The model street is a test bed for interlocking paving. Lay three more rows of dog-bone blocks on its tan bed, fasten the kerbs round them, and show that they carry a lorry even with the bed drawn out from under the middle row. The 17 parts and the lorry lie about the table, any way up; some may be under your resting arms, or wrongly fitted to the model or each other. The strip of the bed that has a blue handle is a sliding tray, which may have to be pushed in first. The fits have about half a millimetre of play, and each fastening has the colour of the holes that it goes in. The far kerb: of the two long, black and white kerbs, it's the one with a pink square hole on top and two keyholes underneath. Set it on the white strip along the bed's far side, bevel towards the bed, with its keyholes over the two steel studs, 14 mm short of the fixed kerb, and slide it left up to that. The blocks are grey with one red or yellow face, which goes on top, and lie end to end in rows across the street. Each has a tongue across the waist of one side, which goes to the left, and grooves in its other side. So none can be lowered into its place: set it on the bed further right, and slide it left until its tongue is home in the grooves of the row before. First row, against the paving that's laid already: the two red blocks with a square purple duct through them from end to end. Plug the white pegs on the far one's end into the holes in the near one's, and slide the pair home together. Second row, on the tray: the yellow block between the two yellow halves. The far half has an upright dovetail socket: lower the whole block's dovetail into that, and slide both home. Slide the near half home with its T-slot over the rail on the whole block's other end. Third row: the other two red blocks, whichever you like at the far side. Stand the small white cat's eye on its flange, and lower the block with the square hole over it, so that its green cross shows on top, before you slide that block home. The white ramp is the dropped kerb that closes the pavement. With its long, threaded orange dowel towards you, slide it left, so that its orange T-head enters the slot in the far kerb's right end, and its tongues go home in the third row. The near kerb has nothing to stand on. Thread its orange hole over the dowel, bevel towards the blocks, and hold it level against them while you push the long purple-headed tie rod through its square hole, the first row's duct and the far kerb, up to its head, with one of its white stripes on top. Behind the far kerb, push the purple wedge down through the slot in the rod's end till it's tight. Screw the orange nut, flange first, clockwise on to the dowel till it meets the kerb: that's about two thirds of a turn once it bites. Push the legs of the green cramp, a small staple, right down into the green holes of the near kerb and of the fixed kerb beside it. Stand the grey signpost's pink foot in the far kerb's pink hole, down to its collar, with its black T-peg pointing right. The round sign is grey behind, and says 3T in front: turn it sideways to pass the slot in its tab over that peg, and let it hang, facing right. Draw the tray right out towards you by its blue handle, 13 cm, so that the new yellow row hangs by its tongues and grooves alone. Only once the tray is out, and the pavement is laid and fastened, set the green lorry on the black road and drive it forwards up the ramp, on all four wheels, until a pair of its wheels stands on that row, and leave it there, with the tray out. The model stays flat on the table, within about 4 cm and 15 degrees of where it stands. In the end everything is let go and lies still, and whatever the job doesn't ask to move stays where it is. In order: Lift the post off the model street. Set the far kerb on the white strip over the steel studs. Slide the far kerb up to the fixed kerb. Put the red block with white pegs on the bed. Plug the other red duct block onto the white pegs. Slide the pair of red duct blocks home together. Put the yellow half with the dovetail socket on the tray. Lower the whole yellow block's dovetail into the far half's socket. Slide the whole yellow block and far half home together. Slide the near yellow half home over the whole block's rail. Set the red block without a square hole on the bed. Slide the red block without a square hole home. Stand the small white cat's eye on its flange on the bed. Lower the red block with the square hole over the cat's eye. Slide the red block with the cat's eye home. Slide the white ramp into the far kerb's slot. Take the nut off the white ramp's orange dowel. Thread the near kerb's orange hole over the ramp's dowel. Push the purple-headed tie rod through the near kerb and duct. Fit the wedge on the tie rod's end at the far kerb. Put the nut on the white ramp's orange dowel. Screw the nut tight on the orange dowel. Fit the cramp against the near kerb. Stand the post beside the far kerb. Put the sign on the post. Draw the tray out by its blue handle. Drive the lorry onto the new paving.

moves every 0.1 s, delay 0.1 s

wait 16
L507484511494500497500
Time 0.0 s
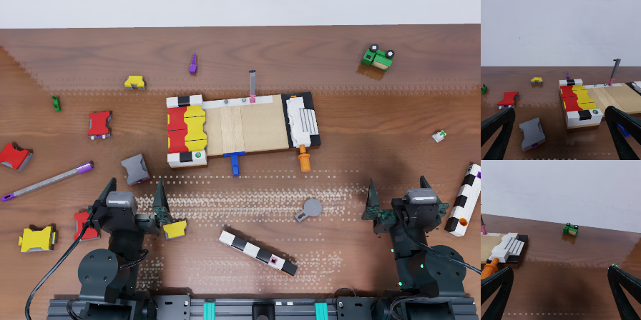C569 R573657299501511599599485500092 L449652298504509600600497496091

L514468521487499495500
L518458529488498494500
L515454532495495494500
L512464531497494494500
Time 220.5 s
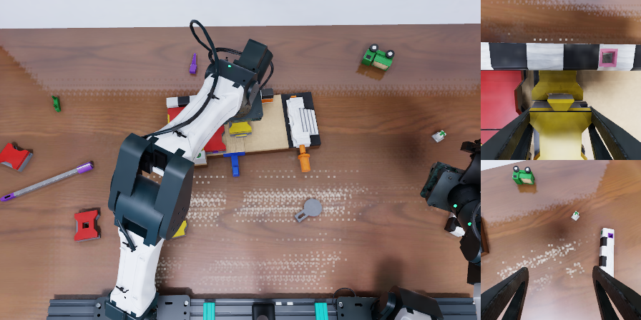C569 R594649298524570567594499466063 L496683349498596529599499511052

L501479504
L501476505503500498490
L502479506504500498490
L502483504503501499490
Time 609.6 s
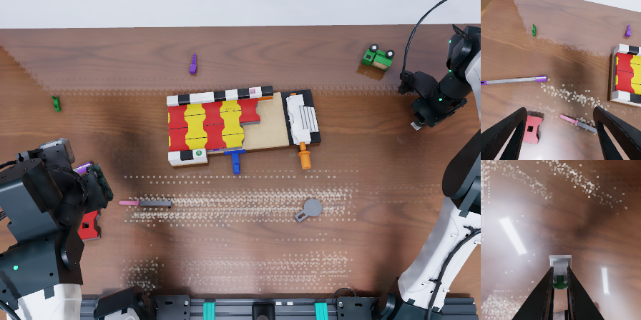C569 R604685342500600497585501552013 L423646299476569568594500533068

R460455521512510499490
R459454520512510499490
R459453519512510500490
R457455516511510501490
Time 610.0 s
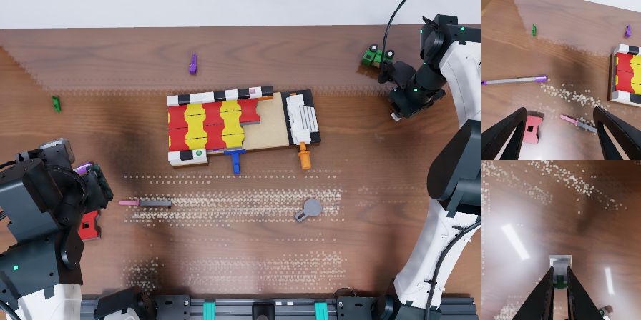C569 R591681346501600500588499547013 L423646299476569568594500533068

R456456514511511501490
R456456512511511502490
R455458511511510502490
R455460509510510502490
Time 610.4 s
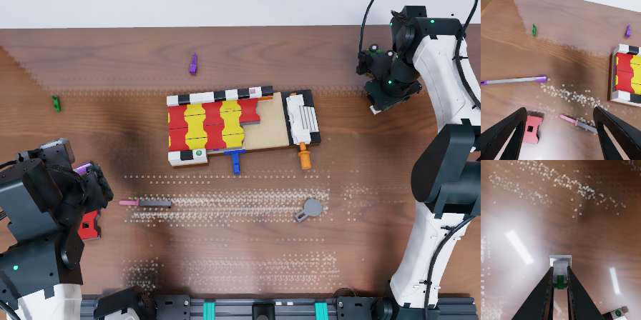C569 R577678349501600503591498542013 L423646299476569568594500533068

R457462507509510502490
R456465506508510503490
R455469505507511503490
R458473505507510503490
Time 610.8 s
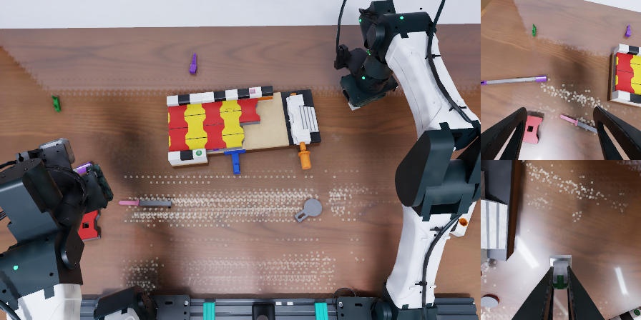C569 R564674349500600505593498537013 L423646299476569568594500533068

R457480503505510503490
R456487500503510503490
R460490500502509503490
R459496498500509503490
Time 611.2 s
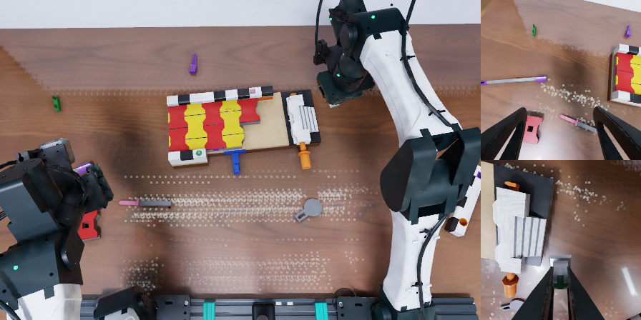C569 R550671349499600508595498531013 L423646299476569568594500533068

R458500495499510502490
R461500496499509502490
R459499493499509502490
R458498492500509502490
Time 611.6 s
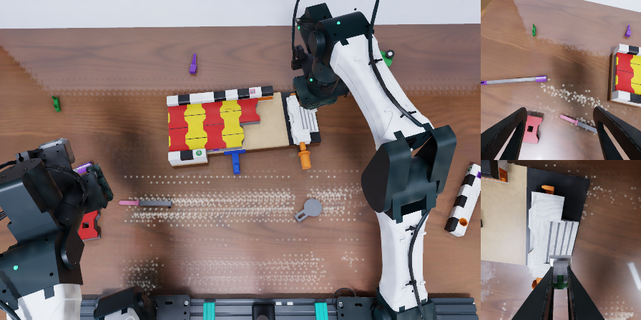C569 R538674346500600504597499526013 L423646299476569568594500533068

R462498493500509502490
R460498490500509502490
R459499488499510501490
R463499488499509501490
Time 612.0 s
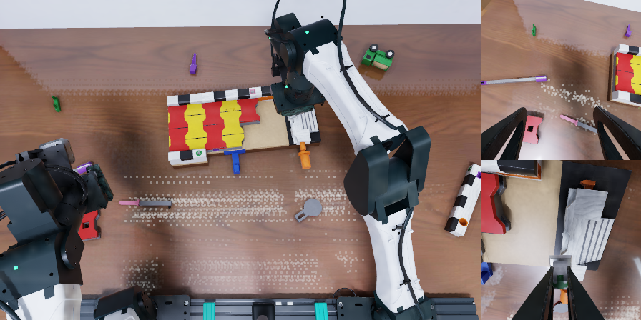C569 R526676343500600501598499521013 L423646299476569568594500533068

R464500490500508501490
R470501491501508502490
R474500492501508502490
R478500491500507501490
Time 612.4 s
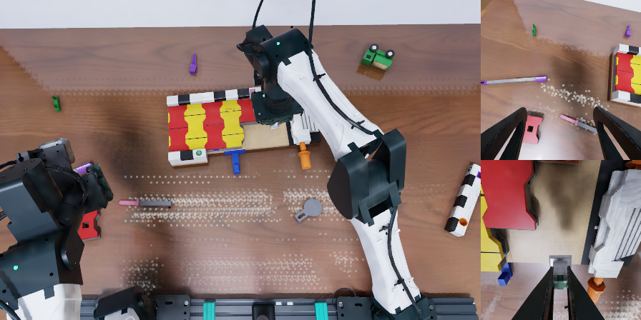C569 R517678339501600499599499516013 L423646299476569568594500533068

R483500493500506501490
R487504496500505501490
R491504498500504501490
R492506498500503501490
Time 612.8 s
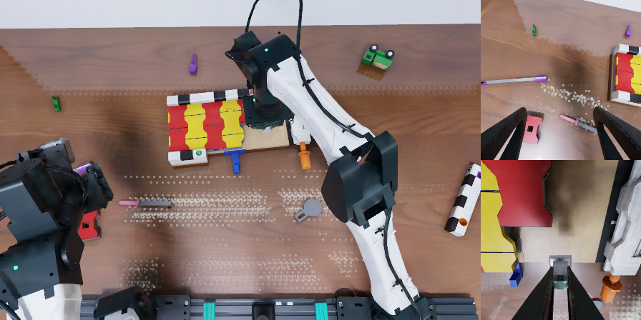C569 R513679337501600500599499513013 L423646299476569568594500533068

R493509496
R493510495
R493508495
R493505495
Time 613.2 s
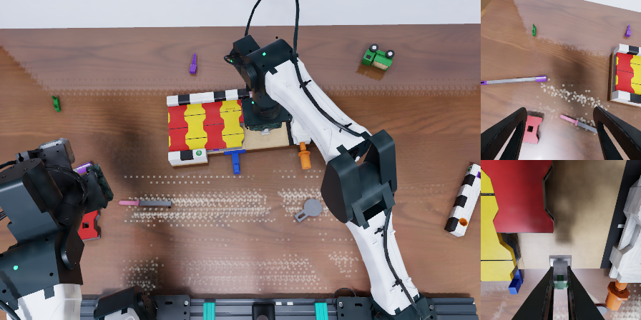C569 R512683337501600500599499512013 L423646299476569568594500533068

R493501496
R494498497
R494497498
R494496498
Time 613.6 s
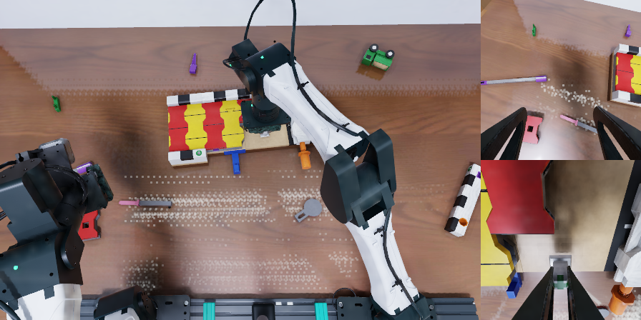C569 R512685337502600499599498512013 L423646299476569568594500533068

R494496498
R494496498
R494496498
R494496498
R494497498
R494496498
R494496498
R494496498
R494496498
R494496498
R495497498
R496496499
R498497500
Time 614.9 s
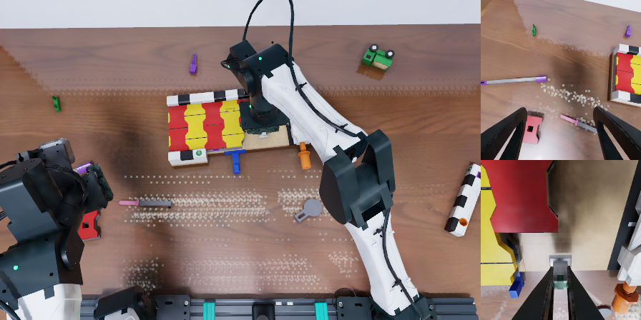C569 R511685336502600499599498511013 L423646299476569568594500533068

R499497501
R499497501
R498500501
R499502501
R499504500
R500506499
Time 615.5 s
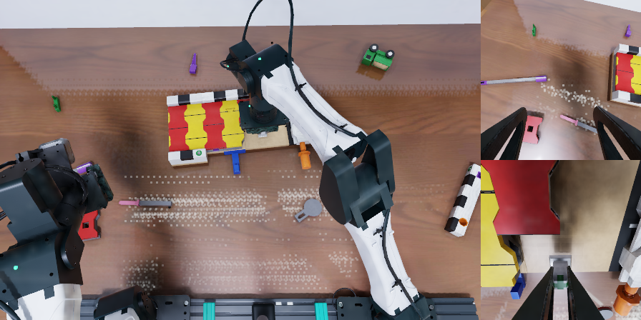C569 R510685336501600500599499511013 L423646299476569568594500533068

R499506498
R499505499
R500503498
hold
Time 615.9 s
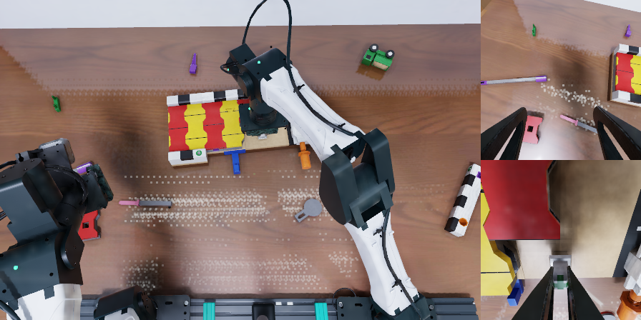C569 R510687336501600500599499511013 L423646299476569568594500533068

hold
R499498500
R499498500
R499498500
R499498500
R499498500
R499498500
R499498500
R500498500
R500498500
R500498500
R500499500
R500501500
R499503499
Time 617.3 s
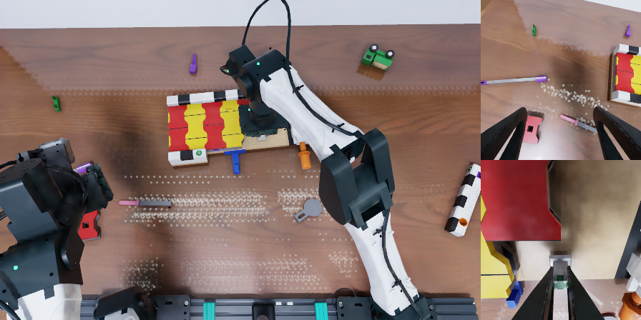C569 R510688336501600500599499511013 L423646299476569568594500533068

R499503499
hold
hold
hold
hold
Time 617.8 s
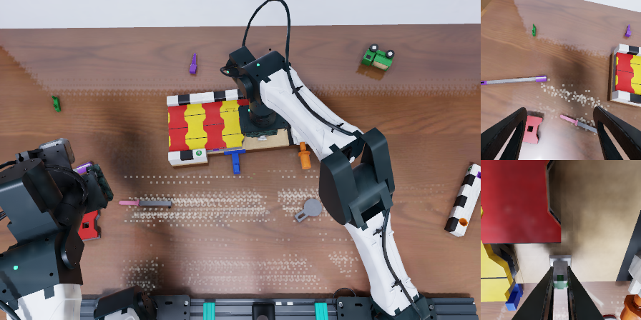C569 R510689336501600500599499510013 L423646299476569568594500533068

hold
hold
hold
hold
